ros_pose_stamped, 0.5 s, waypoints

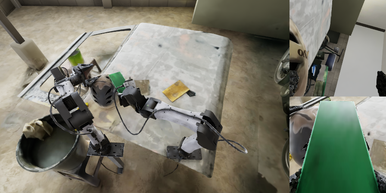R 258 119 232, 71 49 -50, 50 -85 -13, 74. L 385 326 246, 71 -69 -14, 25 6 97, 92. Camera -192 -3 935, 52 2 -85, 5 -100 1
right_pose: {position: {x: 0.2580, y: 0.1194, z: 0.2322}, orientation: {x: -0.844, y: -0.197, z: -0.464, w: 0.184}}
right_gripper: {position: 0.0740}
left_pose: {position: {x: 0.3855, y: 0.3256, z: 0.2464}, orientation: {x: 0.659, y: 0.370, z: 0.186, w: 0.628}}
left_gripper: {position: 0.0919}

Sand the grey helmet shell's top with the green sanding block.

right_pose: {position: {x: 0.2642, y: 0.1278, z: 0.2594}, orientation: {x: -0.822, y: -0.179, z: -0.495, w: 0.218}}
right_gripper: {position: 0.0603}
left_pose: {position: {x: 0.3779, y: 0.3215, z: 0.2174}, orientation: {x: 0.658, y: 0.387, z: 0.173, w: 0.622}}
left_gripper: {position: 0.0940}
